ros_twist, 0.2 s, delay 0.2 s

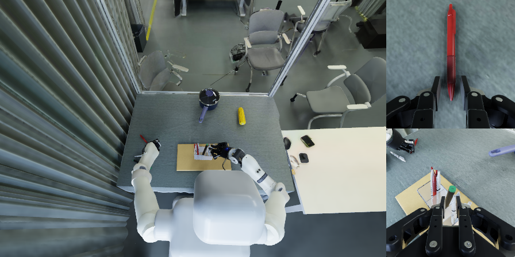R 441 -41 171, 47 64 -61, 76 -64 -9, 22. L 514 406 17, 41 40 -82, 70 -71 1, 28. Camera 2 47 1259, 47 3 -88, 3 -100 -2

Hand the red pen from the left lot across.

right_twist: {linear: {x: -0.020, y: 0.017, z: 0.065}, angular: {x: 0.14, y: 0.10, z: -0.03}}
right_gripper: {position: 0.038}
left_twist: {linear: {x: 0.000, y: -0.004, z: 0.040}, angular: {x: -0.02, y: -0.01, z: -0.03}}
left_gripper: {position: 0.000}
